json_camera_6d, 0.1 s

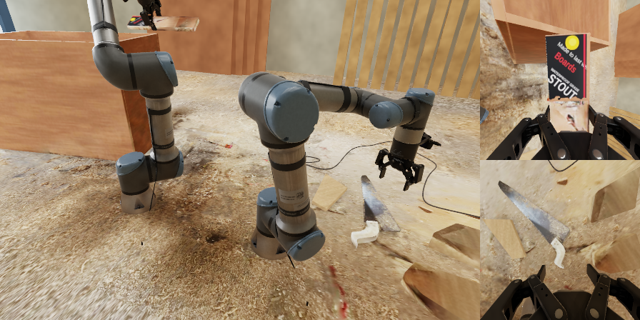R 525 82 988, 0 87 49, 51 42 -75, 87. L -378 -623 1317, 14 47 87, 23 -87 44, 74. Camera 791, 0 -87 -48
{"right": {"position": [0.525, 0.082, 0.988], "rotation": [0.859, -0.250, 0.447, 0.512, 0.418, -0.750], "gripper": 0.087}, "left": {"position": [-0.378, -0.623, 1.317], "rotation": [-0.963, -0.139, 0.232, 0.230, -0.870, 0.435], "gripper": 0.074}}

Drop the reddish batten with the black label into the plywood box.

{"right": {"position": [0.525, 0.082, 0.988], "rotation": [0.859, -0.250, 0.447, 0.512, 0.418, -0.751], "gripper": 0.087}, "left": {"position": [-0.490, -0.661, 1.347], "rotation": [-0.999, -0.039, 0.038, 0.051, -0.908, 0.416], "gripper": 0.034}}
